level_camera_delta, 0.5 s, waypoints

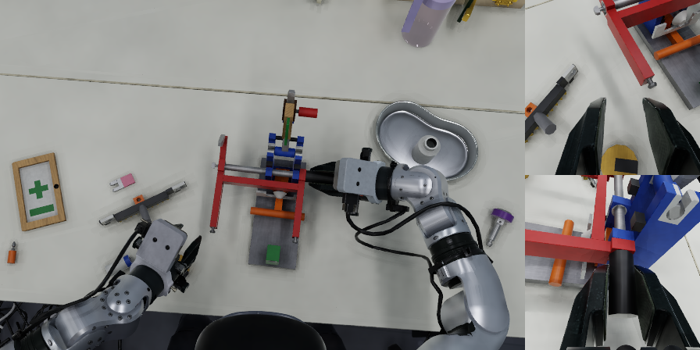R 83 849 254, -86 45 22, 12 -24 96, 18. L -111 839 161, 41 59 70, 86 2 -52, 30. Camera 925, 0 96 29, 100 0 0

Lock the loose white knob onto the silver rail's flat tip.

R500500500500500500497 L379522466490571509510
